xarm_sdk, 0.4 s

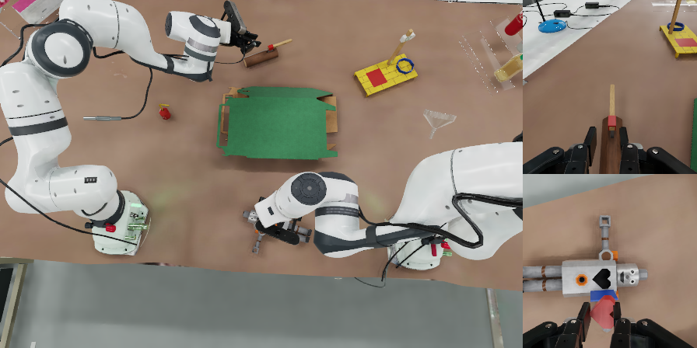R -4 -21 158, 1 15 -99, 28 95 15, 29. L 647 74 129, 35 -73 -58, -90 -43 1, 29. Camera -145 23 1114, 26 0 -96, 5 -100 1
right.set_servo_cartesian([-4.3, -21.1, 158.0, 171.6, -2.1, 163.6])
right.set_gripper_position(275)
left.set_servo_cartesian([647.3, 74.0, 129.5, 179.4, -54.2, -64.0])
left.set_gripper_position(273)

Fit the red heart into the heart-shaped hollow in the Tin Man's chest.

right.set_servo_cartesian([-23.2, -2.6, 123.5, 172.0, -1.9, 163.1])
right.set_gripper_position(0)
left.set_servo_cartesian([647.2, 74.1, 129.3, 179.4, -54.2, -64.0])
left.set_gripper_position(279)
